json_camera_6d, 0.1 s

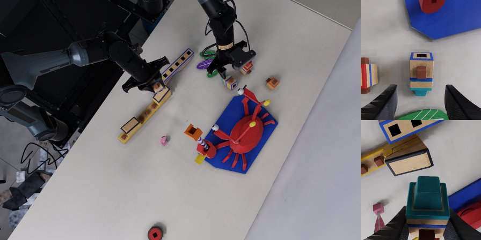R -76 -113 838, 44 34 83, 83 -51 -23, 31. L 176 -178 934, 25 50 83, -78 61 -13, 51. Camera 964, 0 -21 -98
{"right": {"position": [-0.076, -0.113, 0.838], "rotation": [-0.344, -0.791, 0.505, 0.831, -0.507, -0.228], "gripper": 0.031}, "left": {"position": [0.176, -0.178, 0.934], "rotation": [0.574, 0.613, -0.543, -0.779, 0.613, -0.132], "gripper": 0.051}}

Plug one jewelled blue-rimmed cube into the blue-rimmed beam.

{"right": {"position": [-0.081, -0.127, 0.853], "rotation": [-0.480, -0.667, 0.571, 0.780, -0.622, -0.071], "gripper": 0.000}, "left": {"position": [0.176, -0.177, 0.934], "rotation": [0.574, 0.612, -0.544, -0.779, 0.613, -0.132], "gripper": 0.052}}
